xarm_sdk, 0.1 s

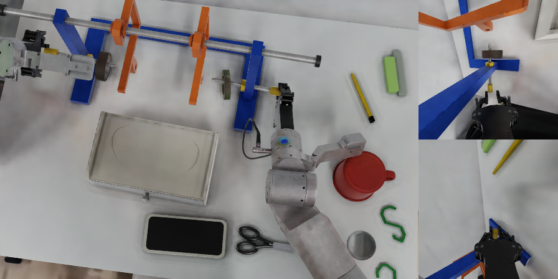R 520 -85 58, 86 7 -50, -51 2 -86, 17. L 530 410 86, 41 -2 -91, -91 4 -41, 26. Camera 129 14 1100, 25 3 -97, 13 -99 0
right.set_servo_cartesian([520.3, -85.2, 58.0, -120.3, 3.0, -87.2])
right.set_gripper_position(202)
left.set_servo_cartesian([529.6, 409.7, 86.0, -155.8, -0.3, -92.4])
left.set_gripper_position(319)

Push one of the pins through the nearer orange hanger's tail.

right.set_servo_cartesian([520.4, -85.3, 58.1, -120.2, 3.0, -87.3])
right.set_gripper_position(0)
left.set_servo_cartesian([532.8, 410.3, 85.5, -155.9, -0.1, -92.9])
left.set_gripper_position(323)
